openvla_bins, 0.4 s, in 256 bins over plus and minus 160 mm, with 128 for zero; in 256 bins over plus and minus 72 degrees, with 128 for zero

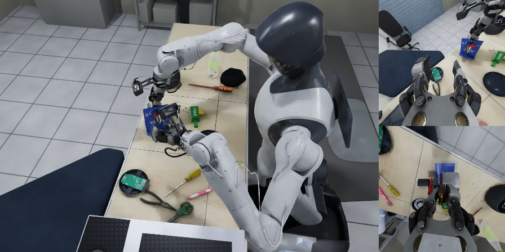R -164 -111 1309, -31 68 67, -27 -74 62, 15. L -112 11 1027, -71 -25 66, 70 -38 61, 52. Camera 1122, 1 -65 -76

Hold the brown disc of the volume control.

128 128 128 128 128 128 0 124 103 156 130 129 150 109
